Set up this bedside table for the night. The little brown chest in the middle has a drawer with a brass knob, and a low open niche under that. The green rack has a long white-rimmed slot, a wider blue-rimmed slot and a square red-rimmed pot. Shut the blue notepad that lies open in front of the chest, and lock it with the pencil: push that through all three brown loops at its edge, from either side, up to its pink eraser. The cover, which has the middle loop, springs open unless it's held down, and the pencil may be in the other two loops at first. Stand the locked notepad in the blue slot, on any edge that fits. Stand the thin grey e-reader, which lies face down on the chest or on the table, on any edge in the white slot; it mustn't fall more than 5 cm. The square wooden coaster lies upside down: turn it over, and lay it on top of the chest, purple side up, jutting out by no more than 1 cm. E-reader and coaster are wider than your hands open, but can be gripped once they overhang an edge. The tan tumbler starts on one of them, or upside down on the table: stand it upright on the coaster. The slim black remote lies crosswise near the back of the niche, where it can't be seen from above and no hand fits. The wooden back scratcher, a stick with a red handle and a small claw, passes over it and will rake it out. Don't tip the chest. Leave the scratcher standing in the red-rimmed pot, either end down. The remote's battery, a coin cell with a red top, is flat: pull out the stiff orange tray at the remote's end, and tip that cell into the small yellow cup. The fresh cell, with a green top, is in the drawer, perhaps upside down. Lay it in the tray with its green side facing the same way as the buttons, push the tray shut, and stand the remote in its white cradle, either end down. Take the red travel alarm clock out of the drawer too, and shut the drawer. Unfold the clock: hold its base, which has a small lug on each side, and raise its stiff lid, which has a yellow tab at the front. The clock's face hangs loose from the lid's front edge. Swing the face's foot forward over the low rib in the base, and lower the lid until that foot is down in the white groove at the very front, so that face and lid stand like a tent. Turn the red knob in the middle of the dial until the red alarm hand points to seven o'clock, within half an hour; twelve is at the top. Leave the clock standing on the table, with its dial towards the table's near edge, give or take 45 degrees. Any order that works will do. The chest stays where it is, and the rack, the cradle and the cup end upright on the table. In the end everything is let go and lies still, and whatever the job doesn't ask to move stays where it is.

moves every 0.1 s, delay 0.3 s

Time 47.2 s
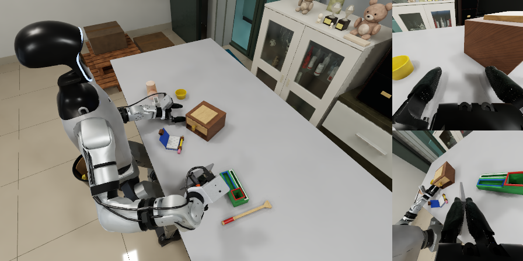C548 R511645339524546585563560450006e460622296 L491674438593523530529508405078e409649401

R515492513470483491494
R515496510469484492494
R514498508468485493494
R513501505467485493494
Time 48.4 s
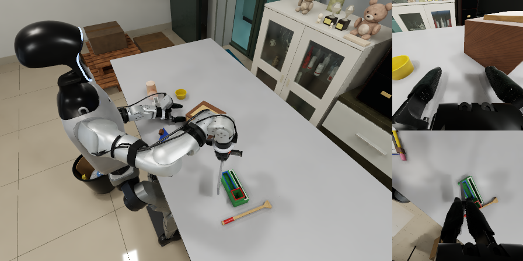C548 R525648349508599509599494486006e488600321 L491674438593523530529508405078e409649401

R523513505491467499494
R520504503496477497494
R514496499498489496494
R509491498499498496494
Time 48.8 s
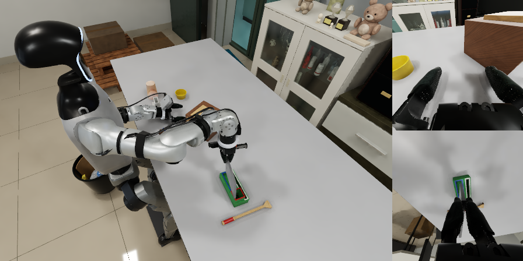C548 R530654350509599490597493523006e490600330 L491674438593523530529508405078e409649401

R508489499500501497494
R507489499500501497494
R507489500500501497494
R506489500500501497494
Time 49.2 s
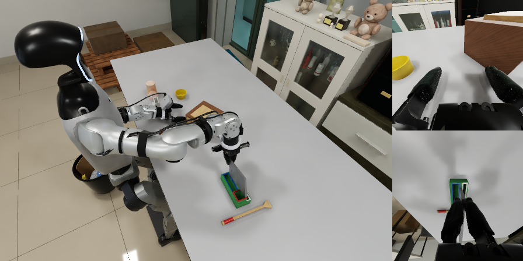C548 R533657350511599489592494539006e490602332 L491674438593523530529508405078e409649401

R506489500500501497494
R505490501501501497494
R504492501
R503494501
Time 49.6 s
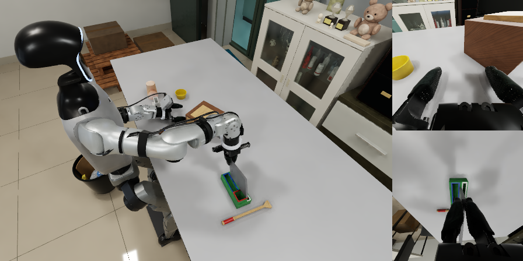C548 R533656350511599489592494538006e490602333 L491674438593523530529508405078e409649401

R502496502
R501498501
hold
hold
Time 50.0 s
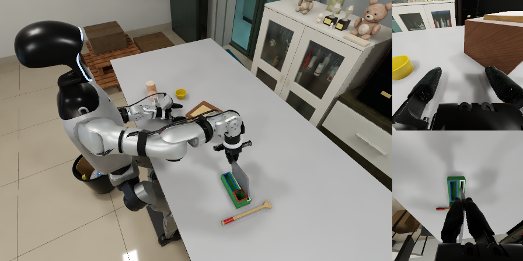C548 R535655350513599489592492538006e490601333 L491674438593523530529508405078e409649401

R501500501502498501494
R501500501504496502494
R502501500506496502494
R501502500507496503494
R500505500508497503494
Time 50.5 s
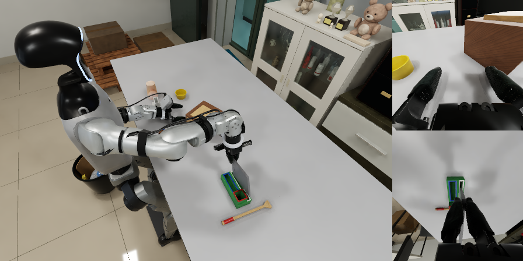C548 R535654350513599490592491539006e490601333 L491674438593523530529508405078e409649401

R500507499508499503494
R499506500505500502494
R499504500503500502494
R499502500
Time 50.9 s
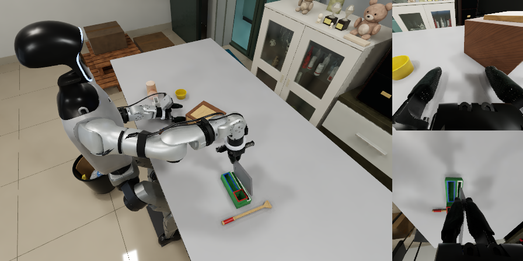C548 R536654350512599498590490542006e490601332 L491674438593523530529508405078e409649401

R498502500
R498503501
R497503502
R498503501
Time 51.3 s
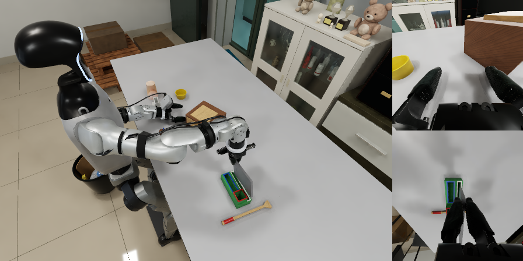C548 R537655350511599500591490541006e490602331 L491674438593523530529508405078e409649401

R499502501
hold
hold
hold
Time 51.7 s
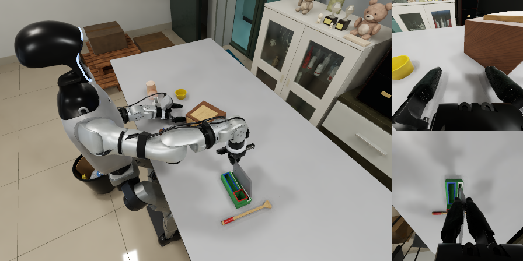C548 R536655350510600501591491541006e490602331 L491674438593523530529508405078e409649401

hold
R498501501
R497502503
R497503503
R500504502
R501504500
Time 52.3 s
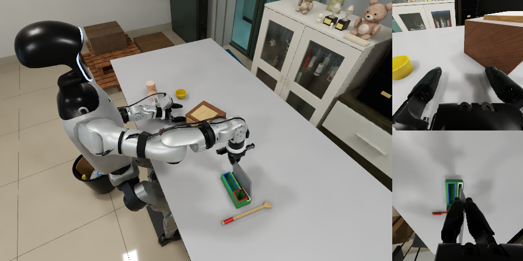C548 R536656350509600501591491541006e490602331 L491674438593523530529508405078e409649401

R501504500
R501505499502500500494
R501506499
R500504500
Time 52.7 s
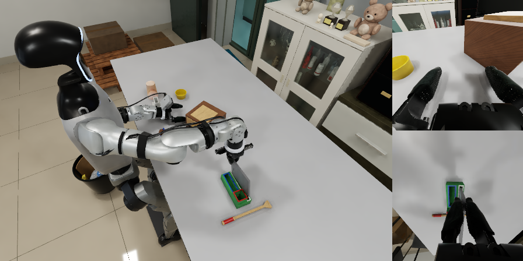C548 R535657351509600501591491542006e490603331 L491674438593523530529508405078e409649401

hold
hold
hold
R501501499502500501494
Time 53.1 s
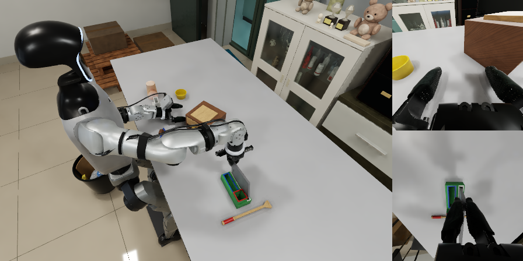C548 R535658351509600503591491541006e490603331 L491674438593523530529508405078e409649401

R501502498504500502494
R501504498505500502494
R501504498505500502494
R501504499504500502494
R501504498504500502494
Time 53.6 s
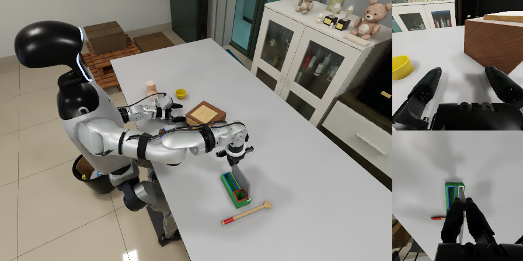C548 R536659351508600506591491541006e490604331 L491674438593523530529508405078e409649401

R500502498503500501494
hold
hold
hold
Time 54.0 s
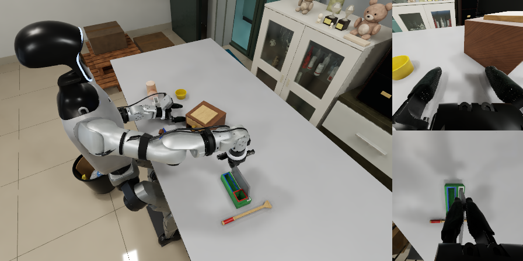C548 R536661350506599510591491540006e490605332 L491674438593523530529508405078e409649401

hold
R500500499500500500516 L500482500
R500500499500500500516 L500465500
R500500499500500500513 L488460497500509500483
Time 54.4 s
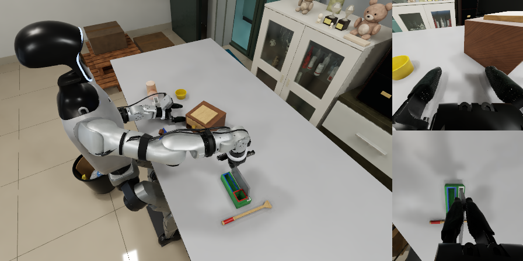C548 R536661350506599512591490540006e490605332 L491674438593523530529508405078e408649402

L476466493500519500483
R499489499 L462475485501527501464
R498478497 L457478475501530500473
R489477504508500498500 L456483463502530502460
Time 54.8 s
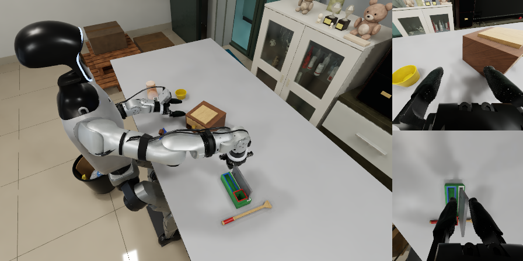C548 R536660350506599512591490540021e490605331 L488665437594524524523509403068e405648403

R479483512517500496500 L458484456503530502472
R467494526526503496500 L468490448503528505474
R460501539532505498500 L476495443503527507487
R457503546532511501500 L491505439500525510500
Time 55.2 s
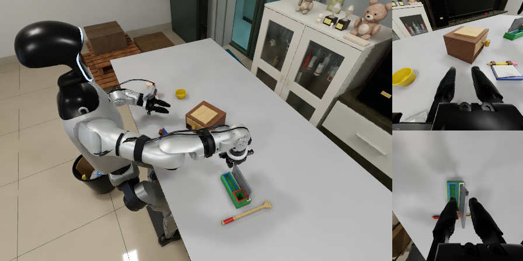C548 R534655348507599515592487538021e489602325 L473660427595529491487510401020e390643408

R458501548531516503500 L501514438498523513500
R456502549523522508500 L503513460498514510500
R454505547517525512500 L499510481499506507500
R449510542504523515500 L497505497499501503500
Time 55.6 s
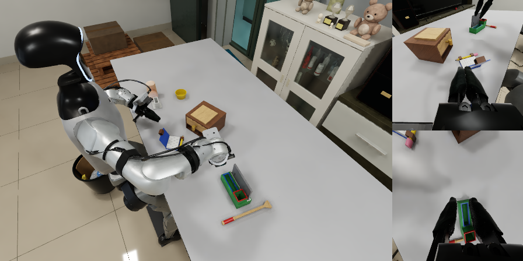C548 R520659358510589545595478522021e482603310 L468659406585536461455509411000e384639410

R444515536495520517500 L499502501
R439518524485509514500 L499502502
R437520514479500511500 L499502503
R459513503485496506500 L499502503
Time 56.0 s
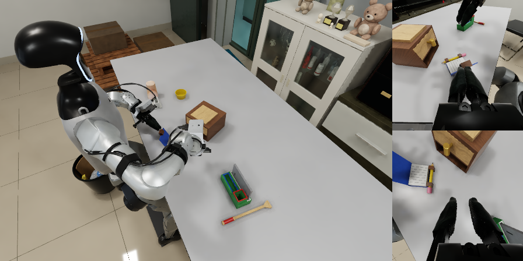C548 R503662375513582555599490491021e482608311 L468661398578541452446505416000e388640411

R479507498492497504500 L499502503
R498502495 L499502502
L499502502
hold
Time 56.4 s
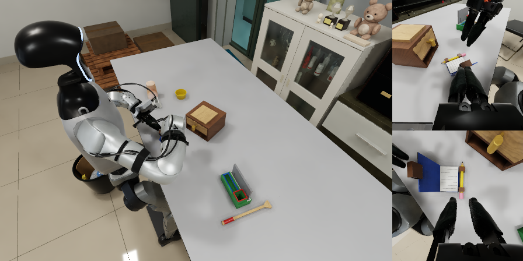C548 R485667380504592540600500491021e486615323 L468662398578540452446505416000e388640412

hold
hold
hold
L501497498
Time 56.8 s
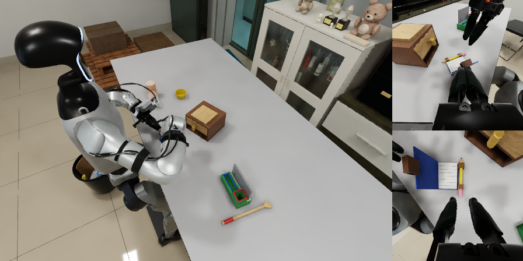C548 R485667379504592538600499490021e486615323 L468662398578541452446505416000e387640412

L501497499
R500510502497500500500 L501497499
R500519503494500501500 L501497499
R501523502493500501500 L501498499
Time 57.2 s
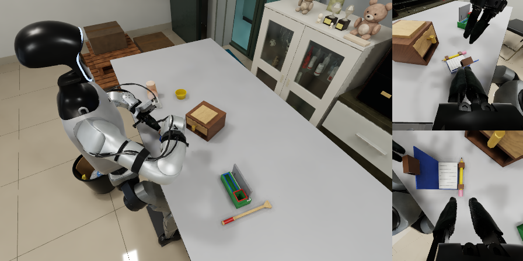C548 R485667379504592538600499490021e486615323 L468663399578542453447504415000e387640411

R505521499494500499500 L501498499
R504517500496500499500
R504515500497500499500
R502512500
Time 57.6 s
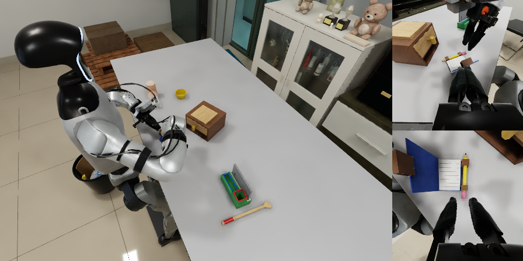C548 R483672380502594534600502491021e486618326 L468662399578541453447504416000e387640412

R502508500
R501507501
R502508501
R501510500
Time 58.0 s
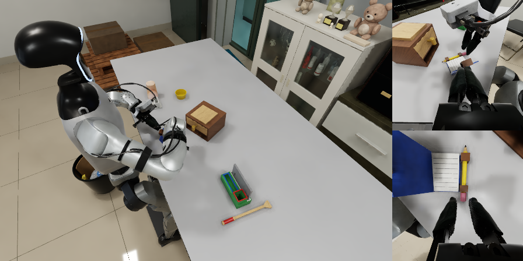C548 R484677380502595531600501490021e486620328 L468662399578541453447504416000e387640412

R501510500
R501506500
R502503501
hold
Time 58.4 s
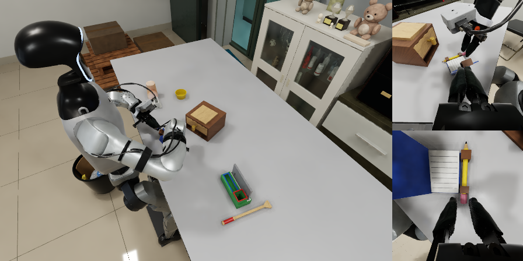C548 R484679380502595531600501490021e486621329 L468662399578541453447504416000e387640412

hold
hold
hold
R501500500499499499478
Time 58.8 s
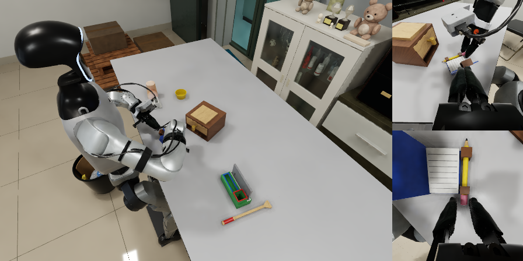C548 R484680380502595530600501490021e485621329 L468662398578541453447504416000e387640412

R500500500499499499478
R499501499500500500489
R499500499500500500489
R499500500500500500489
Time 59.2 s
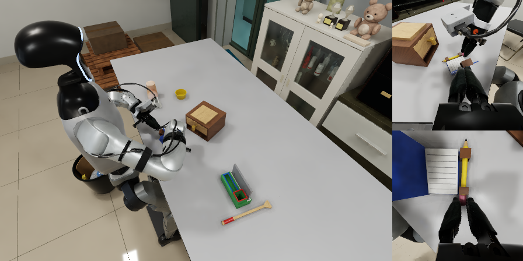C548 R485681381503595530600500491011e486621329 L468662398578541453447504416000e387640412

hold
hold
hold
hold
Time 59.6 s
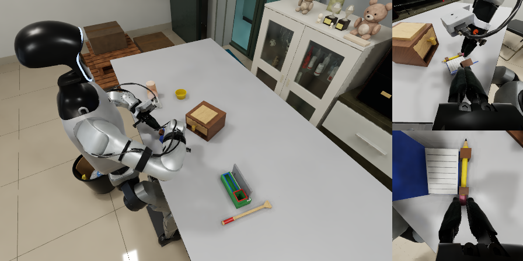C548 R485681381503595530600500491011e486621329 L468662398578541453447504416000e387640412

R499501493 L501511500
R498501487 L503522501
R497500482 L503532502501499500500
R497500481 L503533502
R498500487 L502523501
R498501488 L500512501
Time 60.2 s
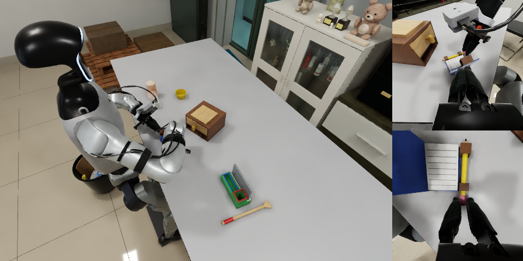C548 R484681378504595531600499490011e485621327 L469666398578540452446504416000e388641411

R498501486 L499505501
R498501483 L499502501
R498500485 L499503501
R498500488 L499502501
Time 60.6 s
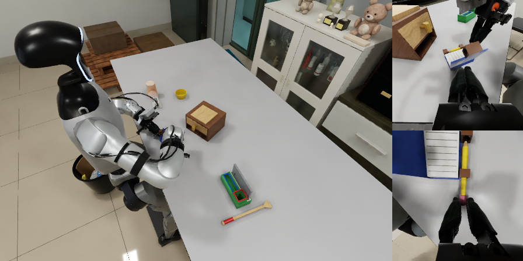C548 R484681373503595531600500491011e484620322 L470672398578540453447504415000e389642410

R498501492 L499502501
R499501493
R499501492
R499501490
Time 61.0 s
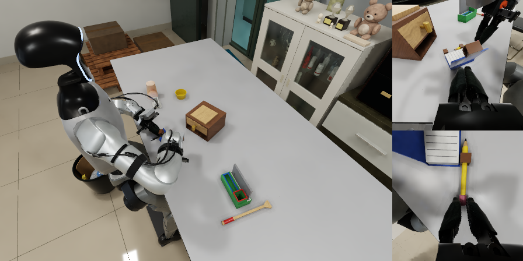C548 R483681369503595530600500491011e483618318 L469672399578541453447505415000e389642410

R499501489
R499501492
R499501495
R499501497
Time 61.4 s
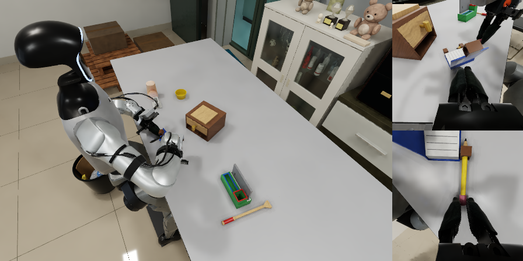C548 R483681367503595531600500491011e482618315 L469673399578541453447505415000e389642410

R500501497
R500501497
hold
hold
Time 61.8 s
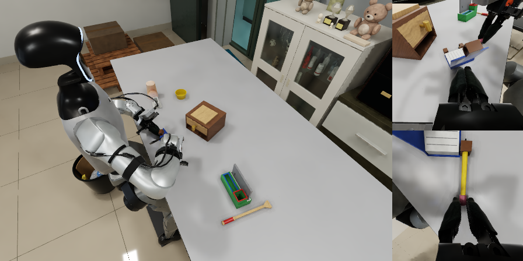C548 R483681365503595531600500491011e482617314 L469673399578541453447505415000e389642410

hold
R500500499 L509494499
R500499499 L518489498
L526489496
L526494495
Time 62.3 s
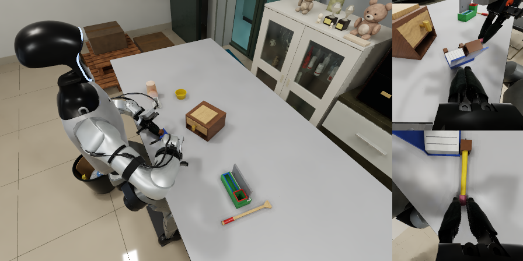C548 R483681365503595531600500491011e482617314 L469673399578541453447505415000e389642410

L518498496
L513506497
L513508497
L514508497
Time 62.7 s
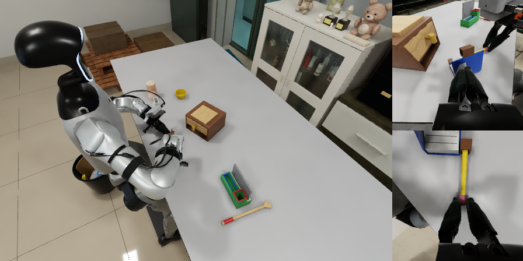C548 R483681365503595531600500491011e482617314 L478669398579540453447505416000e396644411

L512506498
L509506498
L507506498
L506506498
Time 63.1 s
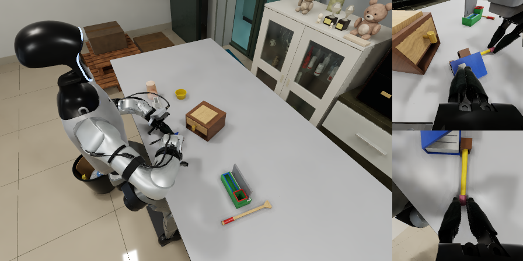C548 R483681365503595530600500491011e482617314 L482672397578541453447504415000e401645411

L506506498
L506505499
L505503499
L503500499
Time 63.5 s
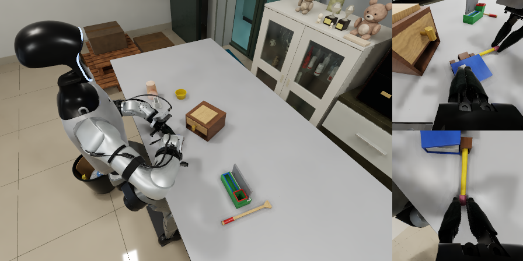C548 R483681365503595530600500491011e482617314 L484675397578542453447504415000e403646411

L502499499
L502498499
L502498499
L502498499
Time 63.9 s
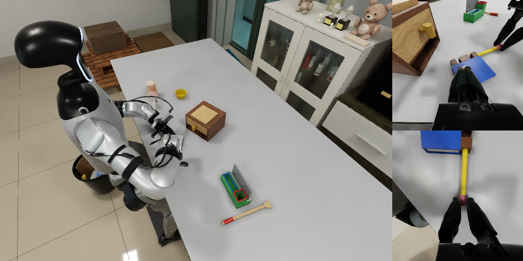C548 R483681365503595530600500491011e482617314 L484676397578542453447504415000e404646411

L502499499
hold
hold
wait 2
L500502500
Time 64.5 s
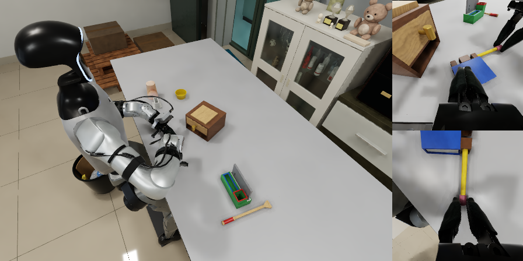C548 R483680365503595530600500491011e482617314 L485676397578541453447505415000e404646411

hold
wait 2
L500505500
L500506500
L500506500
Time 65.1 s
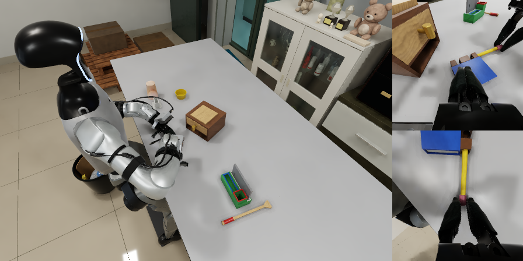C548 R483680365503595530600500491011e482617314 L485676397578541453447505415000e404646411

L498506500
L497505501
L497505501
L497505501
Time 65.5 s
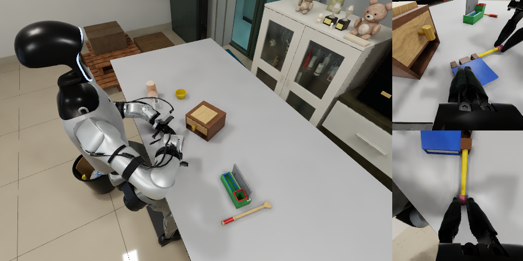C548 R483680365503595530600500491011e482617314 L486676397579539453446506416000e404646411

L497505501
L497505501
L497504501
L498504500
L498503501
L498503501
L498503500
L498502500
L498502501
L498502501
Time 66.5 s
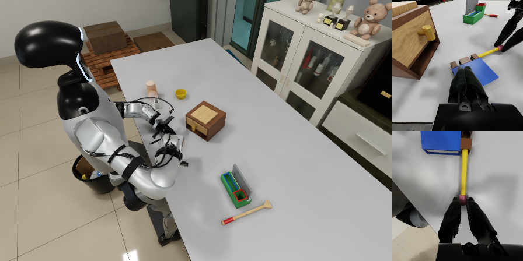C548 R483680365503595530600500491011e482617314 L486676397579539453446506416000e405646411

L498502501
L498501501
R500500503 L498501501
R501500506 L498501501
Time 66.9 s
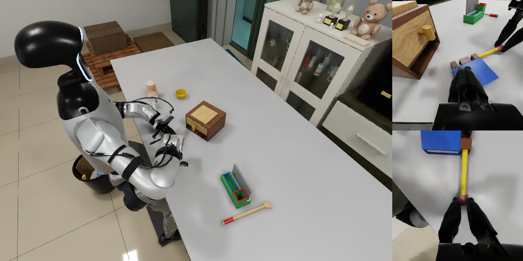C548 R483680365503595530600500491011e482617314 L486676397579540453447506416000e405646411

R501501507
R501501506
R501501506 L499500500
R501501505
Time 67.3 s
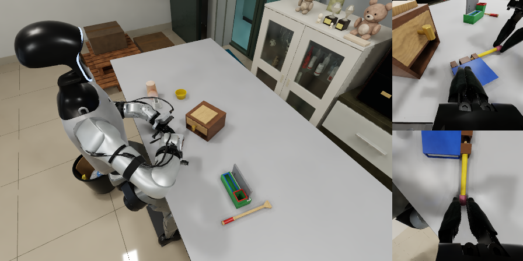C548 R483680366503595531600499491011e482617315 L486676397579540453447506416000e404646411

R501501506
R501501506
R500501506
R500501506 L500499500
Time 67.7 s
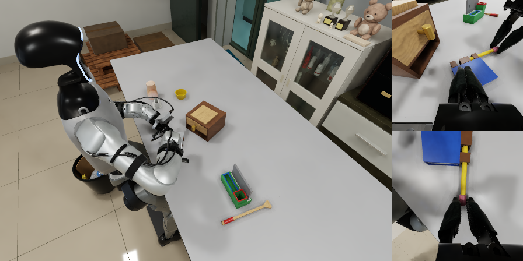C548 R483680369503595531600499491011e483618317 L486676397579540453447505415000e404646411

R501500506 L500499501
R501500506
R501501506
R500501507
